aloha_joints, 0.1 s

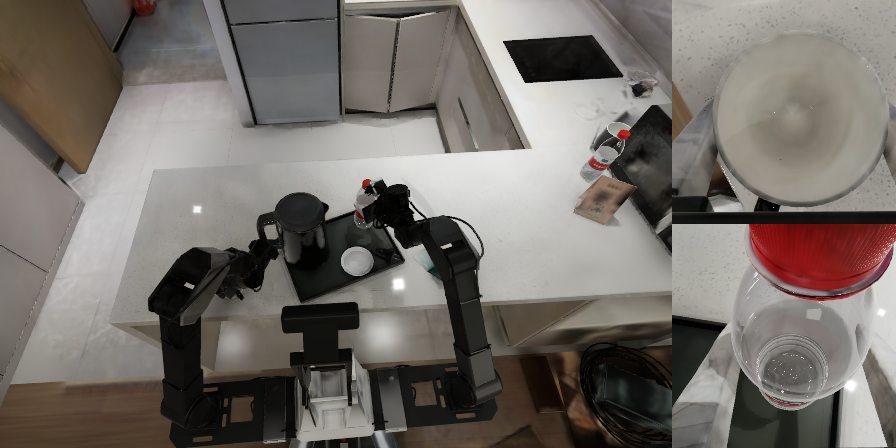R joints 17 133 -74 -35 11 -6, 548 -139 125, 78 44 -45, 49 -87 -1, 67. L joints -27 119 -60 27 44 -86, 333 293 85, 34 59 -73, 86 -51 0, 90. Camera -107 -22 1022, 54 -1 -84, -6 -100 -2
[-0.468, 2.079, -1.041, 0.464, 0.769, -1.503, 0.89, 0.289, 2.324, -1.283, -0.602, 0.197, -0.104, 0.67]

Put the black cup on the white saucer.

[-0.478, 2.007, -1.152, 0.642, 0.772, -1.506, 0.48, 0.280, 2.290, -1.205, -0.647, 0.205, -0.108, 0.95]
